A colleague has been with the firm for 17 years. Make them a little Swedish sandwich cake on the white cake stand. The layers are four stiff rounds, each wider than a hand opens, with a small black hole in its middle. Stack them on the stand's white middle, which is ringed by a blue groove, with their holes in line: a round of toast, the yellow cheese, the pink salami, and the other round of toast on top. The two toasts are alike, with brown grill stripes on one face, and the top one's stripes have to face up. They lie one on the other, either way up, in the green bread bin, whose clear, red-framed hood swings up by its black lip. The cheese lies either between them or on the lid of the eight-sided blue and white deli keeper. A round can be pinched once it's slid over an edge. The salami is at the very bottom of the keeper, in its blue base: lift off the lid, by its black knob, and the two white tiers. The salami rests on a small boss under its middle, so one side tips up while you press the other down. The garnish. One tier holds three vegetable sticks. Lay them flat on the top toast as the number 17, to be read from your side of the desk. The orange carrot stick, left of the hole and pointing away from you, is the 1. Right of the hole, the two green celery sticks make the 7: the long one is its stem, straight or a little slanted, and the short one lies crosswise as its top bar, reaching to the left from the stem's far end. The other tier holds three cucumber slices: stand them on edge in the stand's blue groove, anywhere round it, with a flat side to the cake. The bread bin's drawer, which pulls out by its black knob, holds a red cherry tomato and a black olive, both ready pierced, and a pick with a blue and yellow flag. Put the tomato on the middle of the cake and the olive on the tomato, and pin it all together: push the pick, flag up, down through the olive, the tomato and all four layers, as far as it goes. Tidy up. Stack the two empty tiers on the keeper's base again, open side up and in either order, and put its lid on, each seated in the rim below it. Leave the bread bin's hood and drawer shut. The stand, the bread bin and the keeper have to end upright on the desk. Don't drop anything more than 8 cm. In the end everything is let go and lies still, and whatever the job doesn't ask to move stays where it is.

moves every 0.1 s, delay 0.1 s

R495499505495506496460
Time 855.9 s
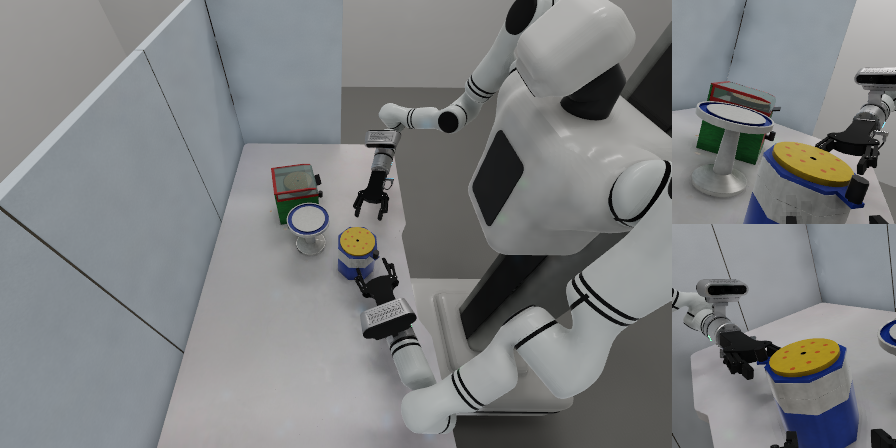C550 R524661390473536411410524536062e580607433 L524661351479519596592472526062e574607287

R490498509490511493460
R487498513489514492460
R486498513490514492469
R487498513489514491481
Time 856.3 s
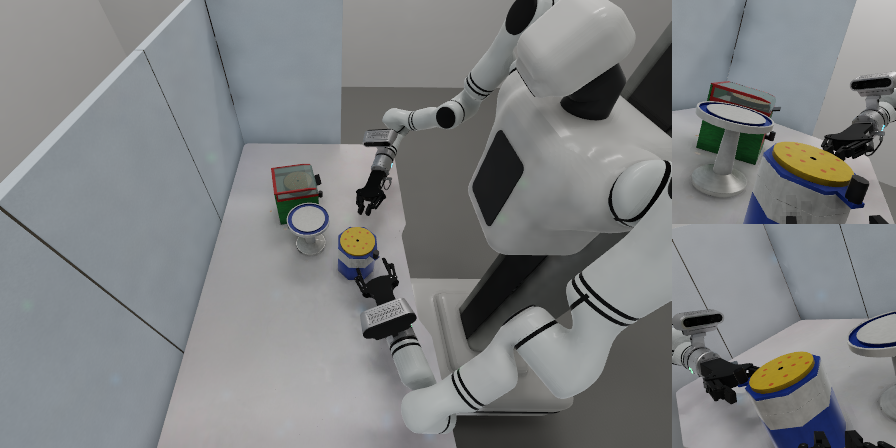C550 R520660393463528411419538546011e580606436 L524661351479519596592472526062e574607287

R488498513489514491500
R487499514489514491500
R488499513489514492500
R488499514489514492500
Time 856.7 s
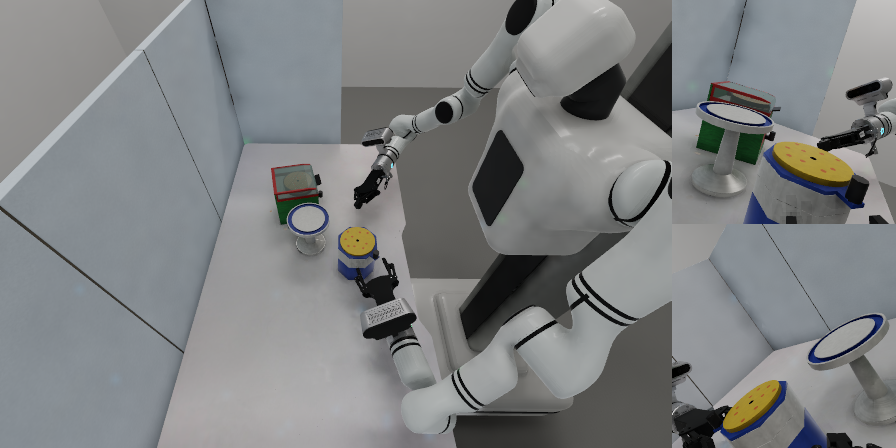C550 R515659398448519417436555553000e580605439 L524661351479519596592472526062e574607287

R488499513489514491500
R488499513489513491500
R488499511489514492500
R489500511489514491500e512509483
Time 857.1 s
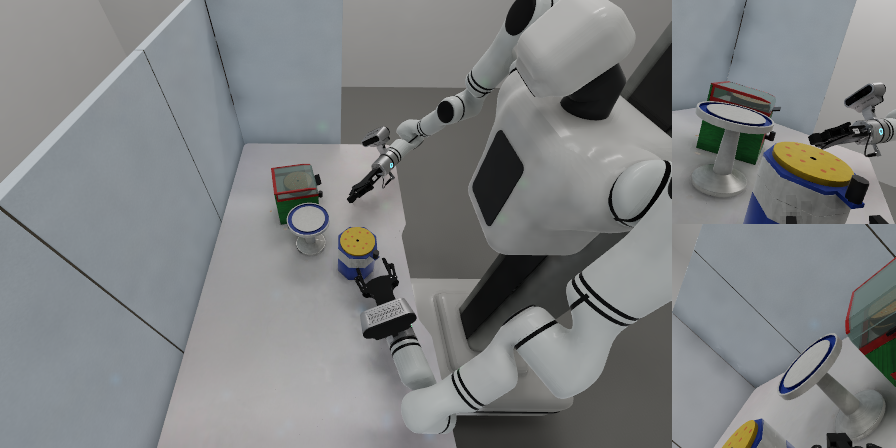C550 R509659404435514425454571553000e582606438 L524661351479519596592472526062e574607287

R489500510489514492500
R489500510489514492500
R489500511489514492500
R489500510488514492500
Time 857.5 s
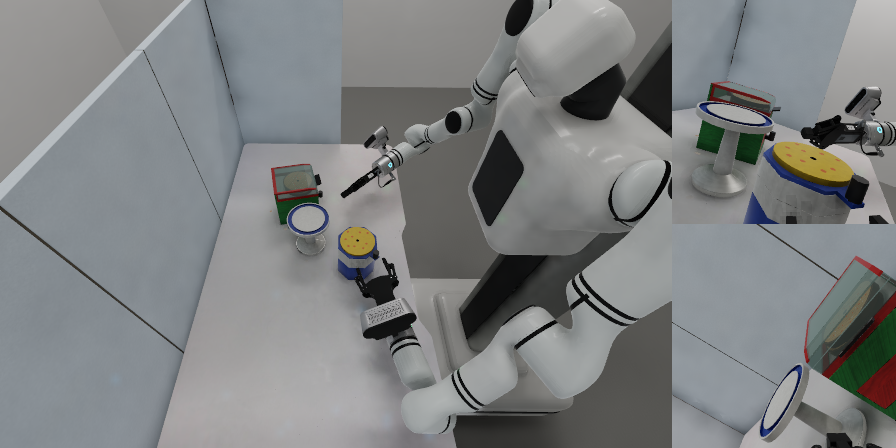C550 R504658409423512438475584548000e587609430 L524661351479519596592472526062e574607287

R489500510488514491500
R489500510489514491500
R489501510489514492500
R490502517489516491500
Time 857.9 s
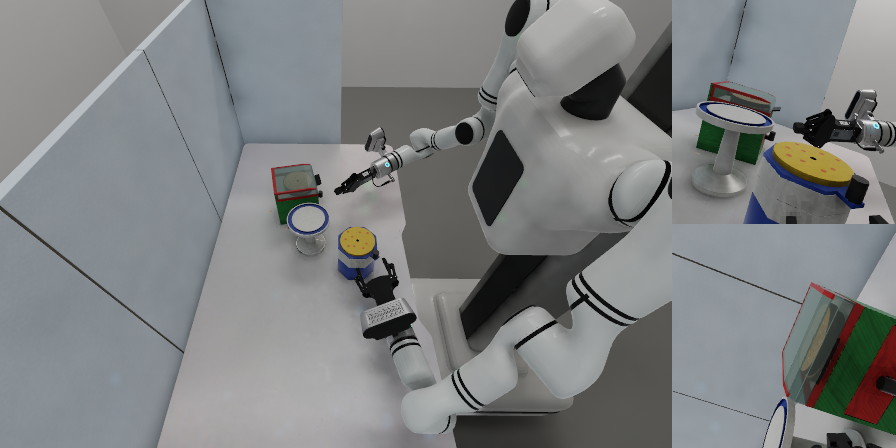C550 R499658412415513450493593536000e593611423 L524661351479519596592472526062e574607287

R492502522489517490500
R492502518490515492500
R494502515492512493500
R494502512494510494500
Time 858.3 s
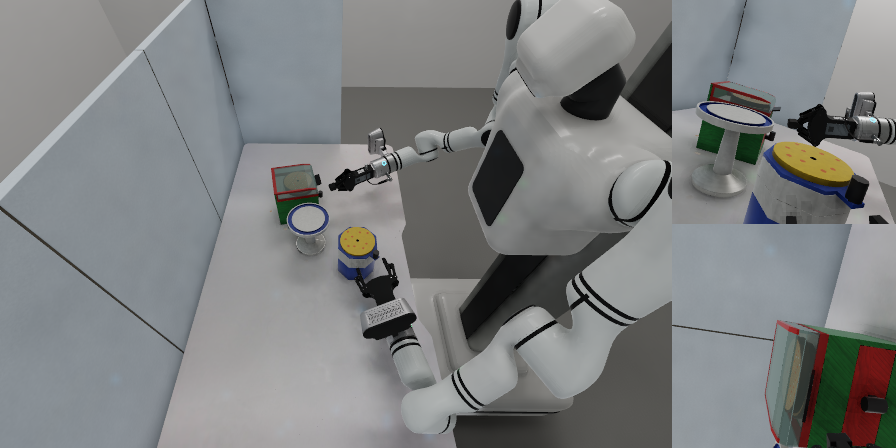C550 R495658417408518466511597520000e606611422 L524661351479519596592472526062e574607287

R497500506497505497500
R498501506497504498500
R497501505496505497500
R496501504496505497500e508498506
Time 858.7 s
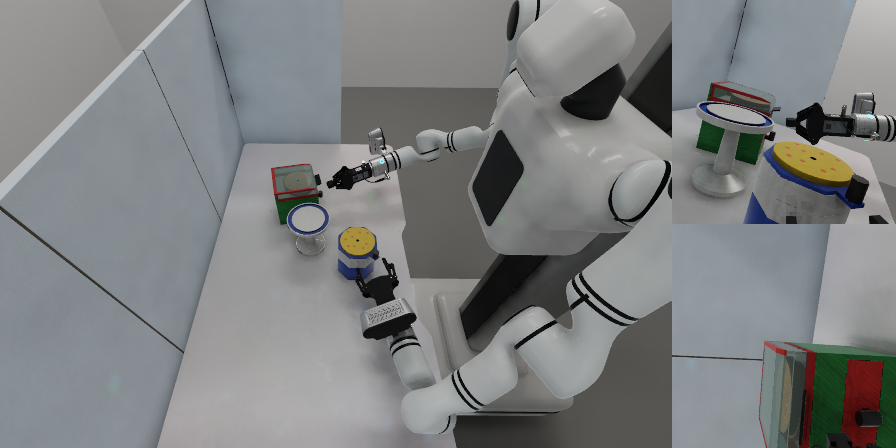C550 R493659420406521472518597513000e609610422 L524661351479519596592472526062e574607287

R497501505496505497500e508498508
R497501509497506497500
R498501507497505497500
R499500501498502498500
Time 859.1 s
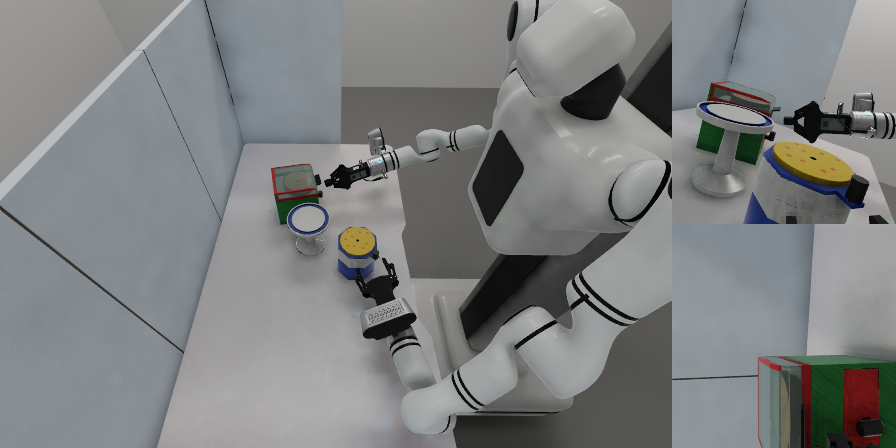C550 R491659422405524478523597506000e611609423 L524661351479519596592472526062e574607287

Re502499506
Re501499506
R501501503
R500501502
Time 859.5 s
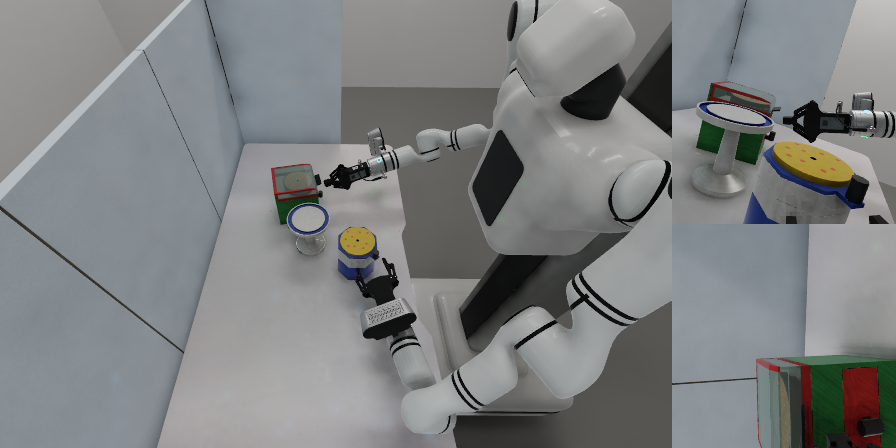C550 R491659422405524479524597505000e612609424 L524661351479519596592472526062e574607287

hold
hold
hold
hold
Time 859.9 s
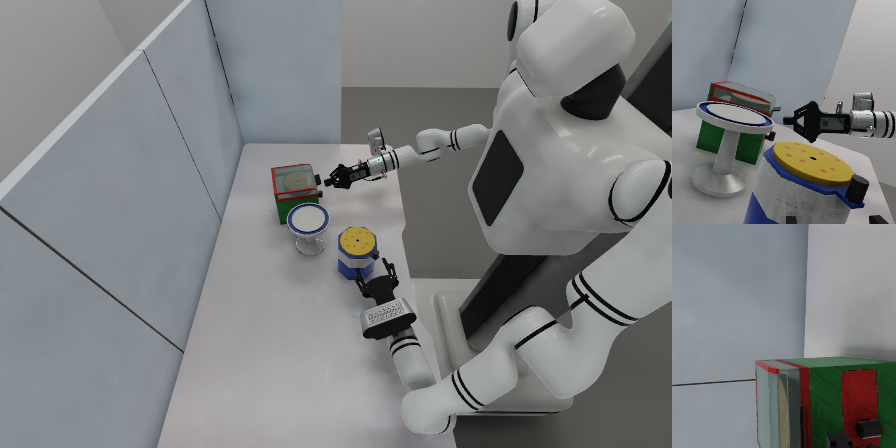C550 R491659422405525479524597505000e612609424 L524661351479519596592472526062e574607287

hold
R493500499
R485500497
R487497497
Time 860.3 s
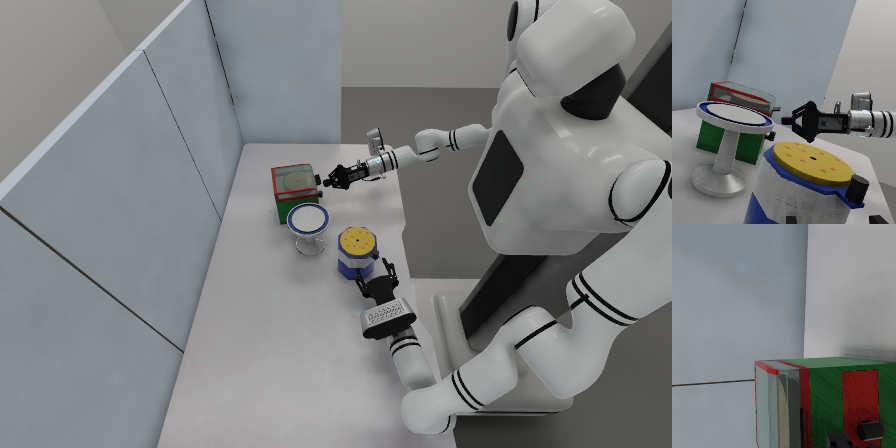C550 R489659422406525479524597506000e611609425 L524661351479519596592472526062e574607287

R493496499
R498491500501500499500e507496517
R501486500501500498500e513493524
R504479507502501496500
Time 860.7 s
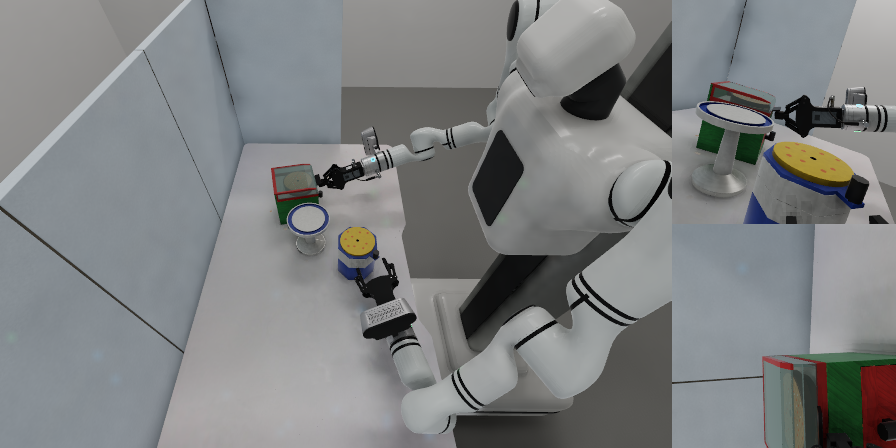C550 R487656420406525478525597505000e611608430 L524661351479519596592472526062e574607287

R504472508502501495500
R498462505504500495500
R494458504504499494500
R486454504505499494500
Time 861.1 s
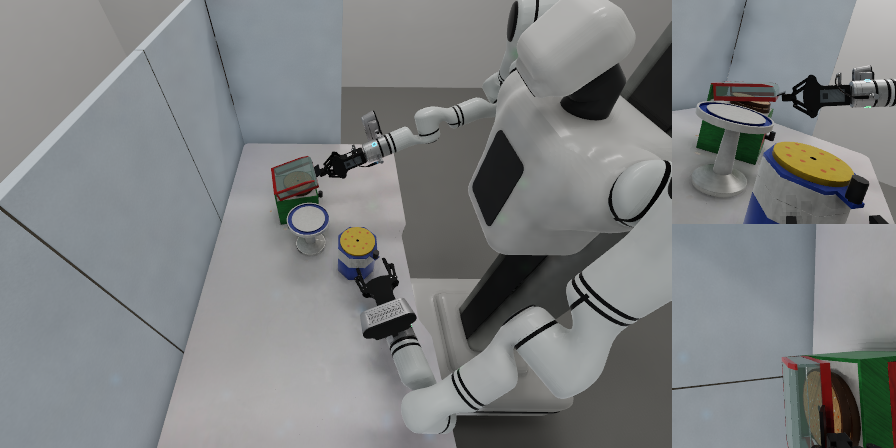C550 R487645420408534479534594505000e611599450 L524661351479519596592472526062e574607287

R481456503505499494500
R474458501504499494500
R470461497504499494500
R465465494504499495500
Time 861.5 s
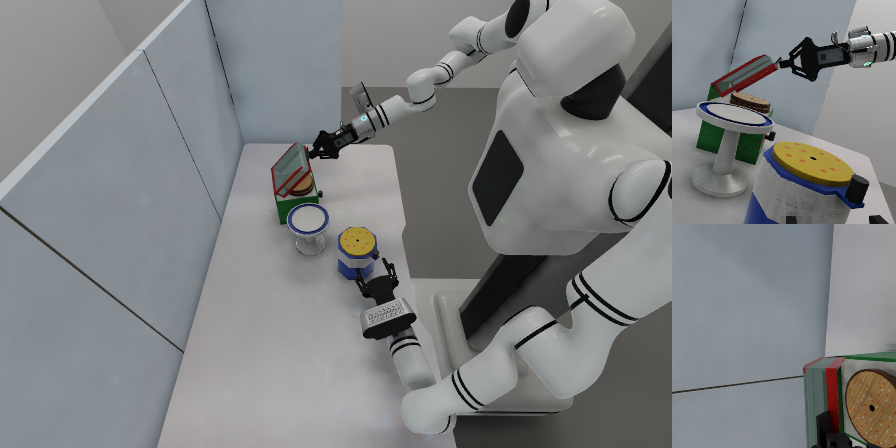C550 R480629419413545480544589508000e589577472 L524661351479519596592472526062e574607287

R461468492503499495500
R469478493502500496500
R478486495501500498500
R487495496
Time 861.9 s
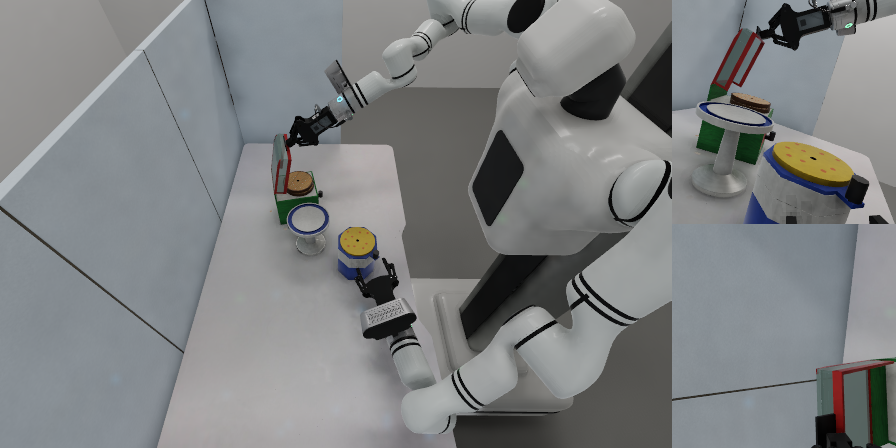C550 R467619417416551481550586512000e569561473 L524661351479519596592472526062e574607287

R490497497500500498500
R492498498
R493497498500500499500
R494498498500500499500
